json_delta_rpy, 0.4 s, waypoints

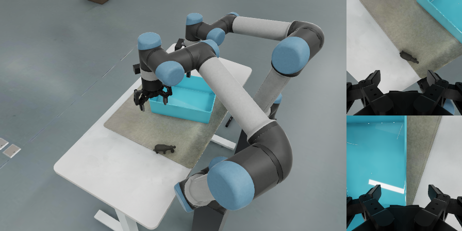R 412 -166 127, -4 9 -100, 33 -94 -10, 85. L 330 251 281, -2 3 -100, -54 -84 -1, 85. Camera -148 824 1073, 37 -55 -75, -83 -56 0

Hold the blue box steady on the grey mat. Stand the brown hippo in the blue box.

{"right": {"position": {"x": -0.1, "y": -0.2, "z": -0.1}}, "left": {"position": {"x": -8.3, "y": 2.7, "z": -83.4}, "rotation": {"roll": -0.7, "pitch": -1.1, "yaw": 29.5}}}
